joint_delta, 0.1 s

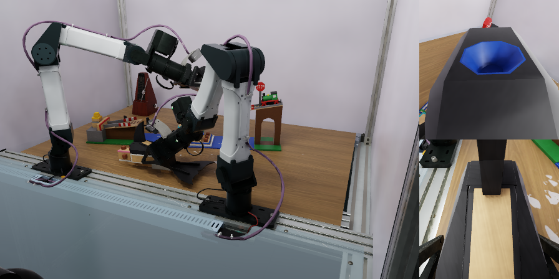R joints 57 88 28 18 -28 -22, 127 33 48, -4 81 -59, 100 3 -2, 88. L joints -48 89 71 -9 3 -15, 315 -60 249, 55 -71 -44, -67 -69 27, 63. Camera -722 -550 503, 85 38 -37, 41 -91 0

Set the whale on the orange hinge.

R500500500500500500462 L500500500500500500487
